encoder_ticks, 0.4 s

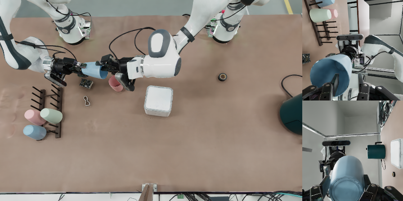R joints -5 6 2 -151 105 84 -67, 442 -271 311, 22 96 17, 4 17 -98, 63. L joints -32 36 -24 -82 -76 138 19, 451 -199 363, -21 -93 -30, -6 -29 95, 36. Camera 873 34 1054, -35 -1 -94, 0 100 -2
1995,2113,2067,333,3239,3008,1287,63,1684,2463,1779,1115,1178,3616,2270,36

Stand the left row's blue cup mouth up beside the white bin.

1995,2113,2067,333,3239,3008,1287,24,1667,2494,1783,1154,1191,3619,2259,36
